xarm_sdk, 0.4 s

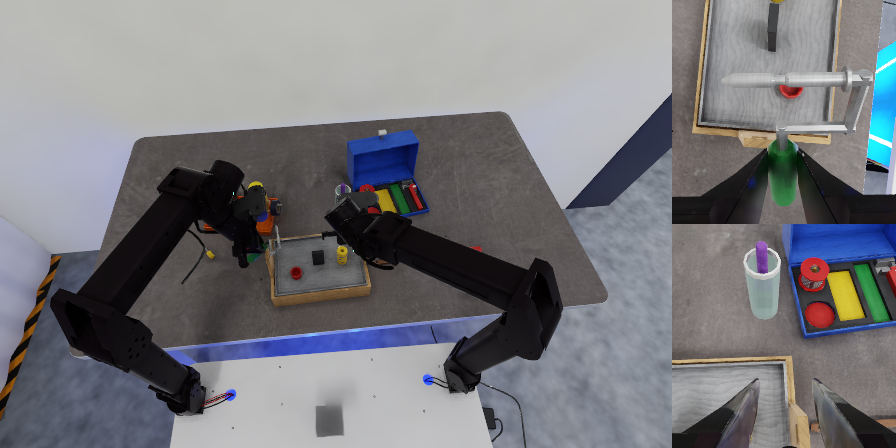R 326 -102 180, 69 -4 -73, 0 -100 5, 35. L 274 128 198, 0 -38 -93, -99 -15 6, 18. Camera -127 -16 881, 55 -4 -83, -8 -100 -1
right.set_servo_cartesian([326.5, -101.6, 180.0, 176.1, -43.3, 2.4])
right.set_gripper_position(338)
left.set_servo_cartesian([273.7, 128.0, 198.2, 176.4, -21.7, -79.9])
left.set_gripper_position(173)

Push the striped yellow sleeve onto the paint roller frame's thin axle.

right.set_servo_cartesian([275.6, -66.7, 175.0, 176.1, -53.5, -1.9])
right.set_gripper_position(341)
left.set_servo_cartesian([268.6, 128.9, 196.3, 174.8, -20.9, -79.9])
left.set_gripper_position(0)
